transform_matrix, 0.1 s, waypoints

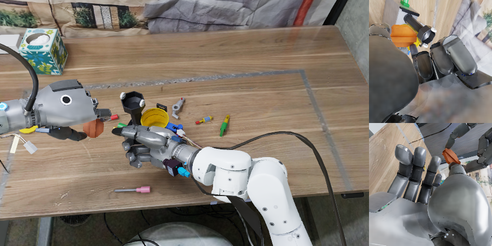R 402 119 268, 48 82 31, 46 7 -89, 25, tips -73 146 234, -74 182 232, -92 134 186, -105 129 163, -107 127 139. L 410 176 286, 43 7 -90, 62 -75 24, 41, tips -74 136 220, -74 192 221, -36 153 135, -15 153 131, 1 157 123. Camera 23 -17 876, 55 -3 -84, -5 -100 0
right matrix: 0.751 0.458 0.475 0.402 -0.562 0.065 0.825 0.119 0.346 -0.887 0.306 0.268; gripper: 0.025; thumb: -0.073 0.146 0.234; index: -0.074 0.182 0.232; middle: -0.092 0.134 0.186; ring: -0.105 0.129 0.163; little: -0.107 0.127 0.139
left matrix: 0.656 0.619 0.432 0.410 0.660 -0.748 0.069 0.176 0.366 0.240 -0.899 0.286; gripper: 0.041; thumb: -0.074 0.136 0.220; index: -0.074 0.192 0.221; middle: -0.036 0.153 0.135; ring: -0.015 0.153 0.131; little: 0.001 0.157 0.123

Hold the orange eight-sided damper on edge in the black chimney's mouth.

right matrix: 0.754 0.458 0.471 0.403 -0.560 0.073 0.825 0.123 0.343 -0.886 0.312 0.271; gripper: 0.024; index: -0.074 0.183 0.232; ring: -0.105 0.129 0.162
left matrix: 0.655 0.626 0.424 0.411 0.664 -0.744 0.072 0.175 0.361 0.235 -0.903 0.285; gripper: 0.000
